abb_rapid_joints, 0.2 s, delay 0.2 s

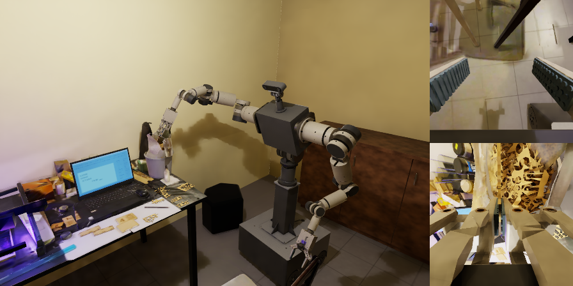R joints 38 69 155 46 91 -68 -35, 735 -527 315, 41 -23 -88, -77 43 -47, 2. L joints -82 -89 109 -100 26 42 -29, 437 435 -239, 52 1 -85, -1 -100 -2, 75. Base. Camera 1526 1153 911, -56 -75 -34, -80 60 0
T_ROB_R: MoveAbsJ [37.7,68.6,154.5,46.0,91.1,-68.3,-35.0], vmax, fine, tool0;
T_ROB_R: g_MoveTo 2.1;
T_ROB_L: MoveAbsJ [-82.5,-89.4,109.0,-99.6,25.7,42.1,-28.5], vmax, fine, tool0;
T_ROB_L: g_MoveTo 75.2;
Set_base [0.0,0.0,0.0];

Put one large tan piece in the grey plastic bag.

T_ROB_R: MoveAbsJ [37.8,68.5,150.0,47.5,93.6,-65.1,-33.9], vmax, fine, tool0;
T_ROB_R: g_MoveTo 17.6;
Set_base [-0.3,-0.1,0.0];
